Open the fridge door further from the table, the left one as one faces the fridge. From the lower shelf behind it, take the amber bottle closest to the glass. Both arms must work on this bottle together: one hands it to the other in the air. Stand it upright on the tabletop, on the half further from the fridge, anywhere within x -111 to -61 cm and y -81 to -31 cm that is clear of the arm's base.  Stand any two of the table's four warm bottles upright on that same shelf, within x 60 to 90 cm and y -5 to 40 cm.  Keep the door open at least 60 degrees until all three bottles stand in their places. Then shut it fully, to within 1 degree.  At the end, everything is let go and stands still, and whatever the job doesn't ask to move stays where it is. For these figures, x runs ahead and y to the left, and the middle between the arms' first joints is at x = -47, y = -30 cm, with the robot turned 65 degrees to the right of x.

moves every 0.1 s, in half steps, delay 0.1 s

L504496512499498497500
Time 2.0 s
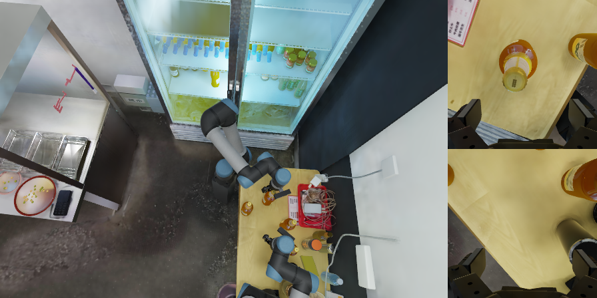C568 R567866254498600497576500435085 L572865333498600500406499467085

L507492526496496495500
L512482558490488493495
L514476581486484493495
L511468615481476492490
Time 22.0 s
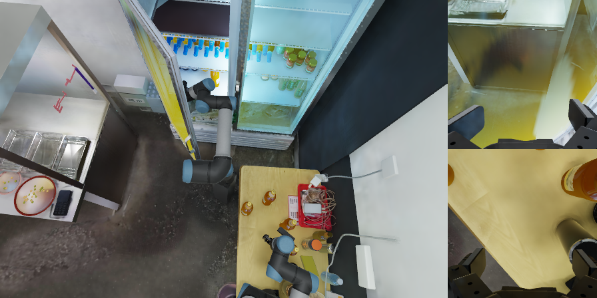C568 R567866254498600497576500435085 L422829463424565502503500600085

L461502472500506493500
L462502475499504494500
L467502478499506497500
L467502481
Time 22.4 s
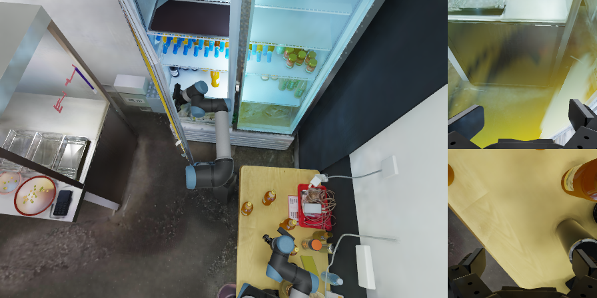C568 R567866254498600497576500435085 L415829459427568504506500600085

L475502483
L477502485500502500500
L482504488
L482504491500504500500
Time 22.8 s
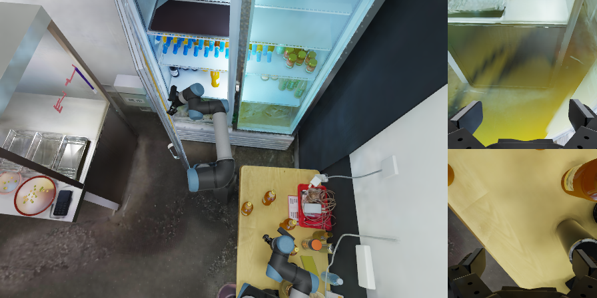C568 R567866254498600497576500435085 L410829456427568506508500600085

L493506503500508500500
L504508512498512499500
L524518540499524497500
L539526561499536497500
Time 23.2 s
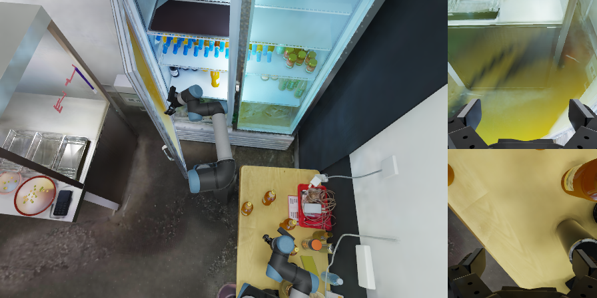C568 R567866254498600497576500435085 L409830457428569510514500599085

L555538587499552497500
L562544598498558496500
L567550609498564496500
L565552612498566499500
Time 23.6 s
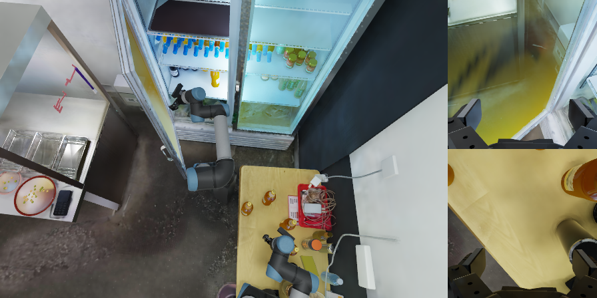C568 R567866254498600497576500435085 L419836473436570531544500590085

L565554612500568500500
L565556612501568503500
L564558610503568502500
L561560607507568504500
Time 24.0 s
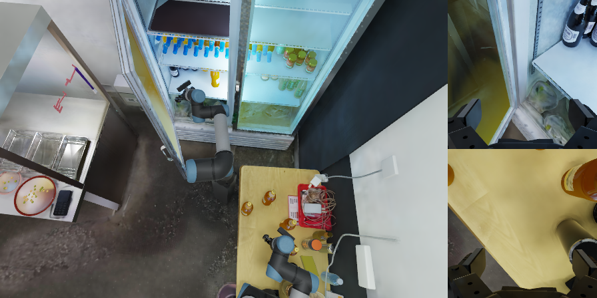C568 R567866254498600497576500435085 L432847496457569558580500559085

L559562606509566504500
L558562605511566505500
L560564602514564504500
L559566599517564504500
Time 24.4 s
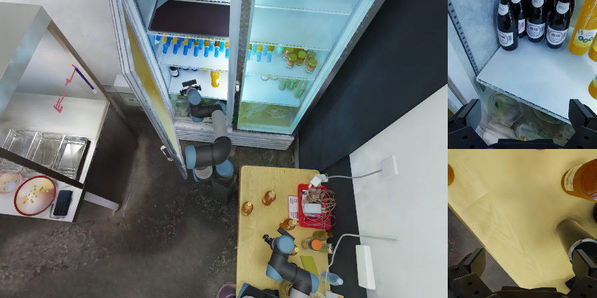C568 R567866254498600497576500435085 L441856513480564574596500526085

L564566595521564502500
L564566592523562501500
L570568587526562498500
L569572584528560494500
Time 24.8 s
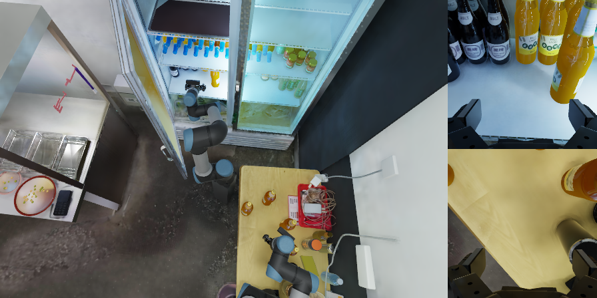C568 R567866254498600497576500435085 L455870532516552584598500481085

L567568573525556490500
L564564563524552489500
L548546544517538492500
L532534528513526494500
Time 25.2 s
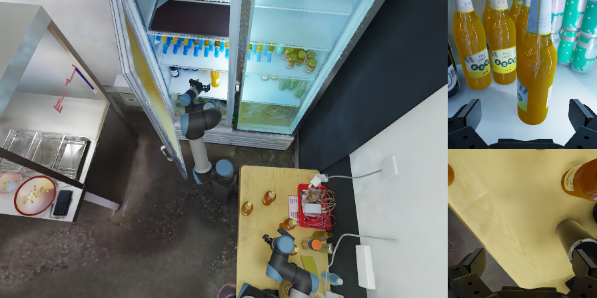C568 R567866254498600497576500435085 L466880543544539581588500453085

L514514512507510497500
L504508505
hold
hold
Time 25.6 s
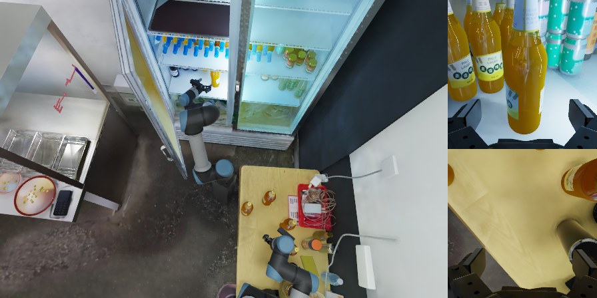C568 R567866254498600497576500435085 L468883546550534579584500446085

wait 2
L508504510
L513508520
L530520546
L542528564
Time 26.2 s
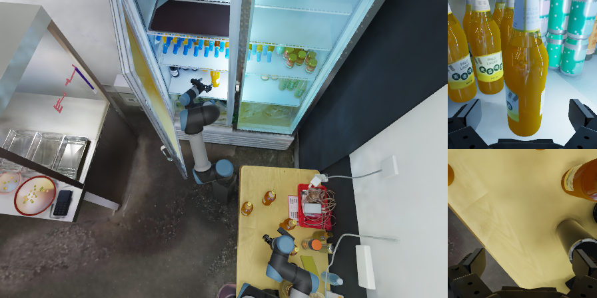C568 R567866254498600497576500435085 L470884548550534579584500446085

L552534577
L552534577
L547532570
L544528560
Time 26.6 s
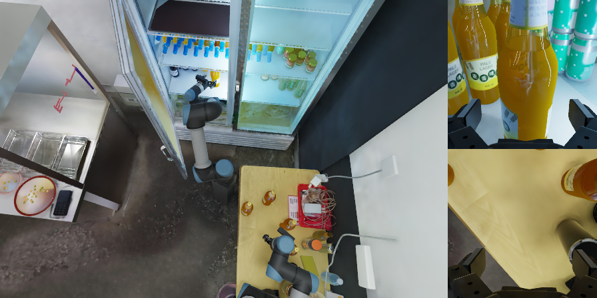C568 R567866254498600497576500435085 L479890563550534579584500446085

L532520545
L528516538
L518512524
L513508516
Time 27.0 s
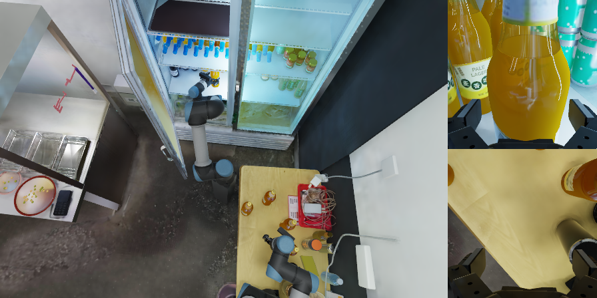C568 R567866254498600497576500435085 L483893569550534579584500446085

L507504507499502502460
L505502503499502502460
L504502501499500502460
L504500501500500500460
